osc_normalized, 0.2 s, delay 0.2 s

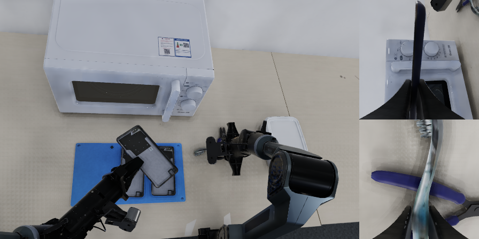R 278 -372 19, 21 -8 -97, 98 2 21, 16. L 186 -63 209, 70 -70 -15, -10 11 -99, 6. Camera -5 -10 867, 41 -22 -88, -8 -98 21

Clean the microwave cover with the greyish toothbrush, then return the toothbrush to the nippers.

[-0.001, 0.022, 0.105, 0.003, -0.007, 0.001, 1.00, 0.000, 0.000, 0.000, 0.000, 0.000, 0.000, 1.00]
